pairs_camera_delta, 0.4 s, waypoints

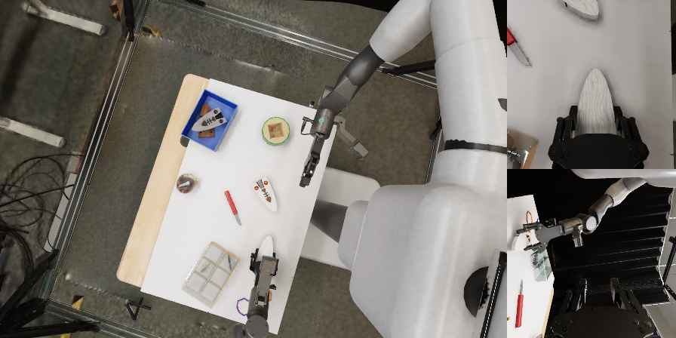R 141 35 682, -35 92 -17, 0 -18 -98, 35. L 41 298 870, 14 -50 85, 97 23 -2, 53. Camera 927, -1 -6 -100

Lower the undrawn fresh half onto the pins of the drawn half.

R: position x=+0 y=+0 z=+0 rotation rx=+0.0 ry=-0.1 rz=+0.1 grip=+1 | L: position x=+2 y=-4 z=+0 rotation rx=+0.1 ry=+0.1 rz=+0.9 grip=-41
